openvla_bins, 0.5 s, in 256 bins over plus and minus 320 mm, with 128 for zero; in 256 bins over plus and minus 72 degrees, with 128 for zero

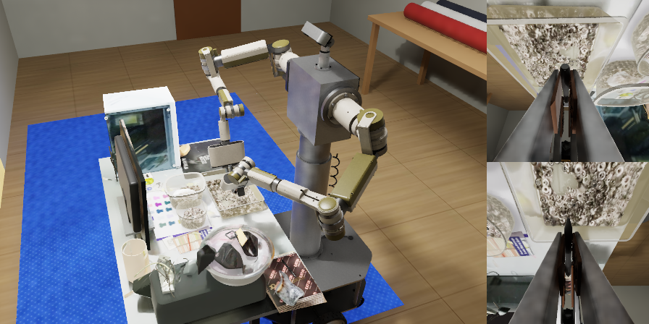R -54 84 1935, 11 96 27, 94 -19 29, 7. L -37 114 1897, -19 37 91, -94 19 -27, 7. Camera 1308, 0 -83 -56

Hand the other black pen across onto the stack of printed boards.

127 123 127 130 128 129 91 131 131 125 128 127 128 0
